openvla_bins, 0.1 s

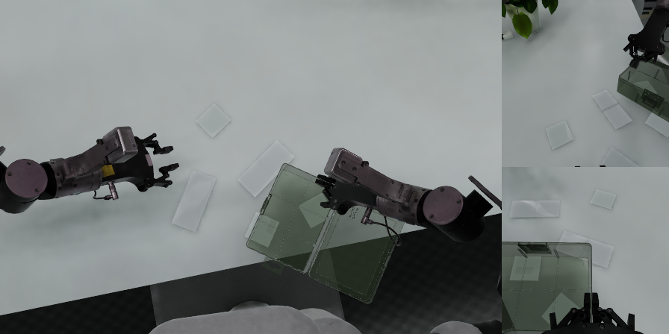R 125 25 1048, -65 -17 74, 42 -90 15, 1. L -144 -13 1039, 75 -16 64, 33 93 -16, 25. Camera 1109, 0 -17 -99

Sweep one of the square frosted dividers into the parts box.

139 132 127 128 130 132 0 134 130 128 128 128 126 93
